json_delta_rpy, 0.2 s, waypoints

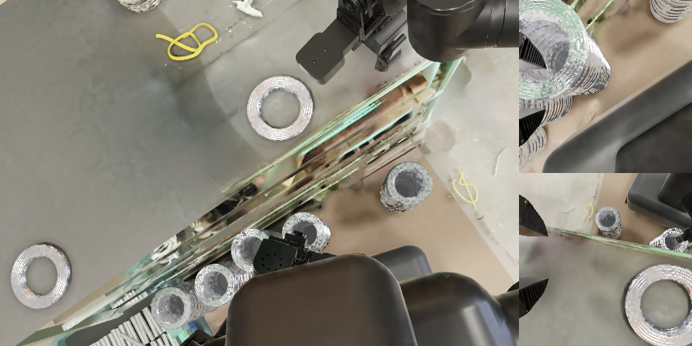R 423 -181 94, 0 0 -100, 89 45 0, 43. L 170 91 -484, 0 -1 -100, -82 57 -1, 44. Camera 147 -58 853, 19 14 -97, -30 -94 -19

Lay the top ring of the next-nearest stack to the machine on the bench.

{"right": {"position": {"x": 0.0, "y": 0.2, "z": 0.0}, "rotation": {"roll": 0.0, "pitch": 0.1, "yaw": 0.0}, "grip": 0.47}, "left": {"position": {"x": 0.6, "y": 2.1, "z": -6.2}, "rotation": {"roll": 0.3, "pitch": 0.0, "yaw": -0.2}, "grip": 0.47}}
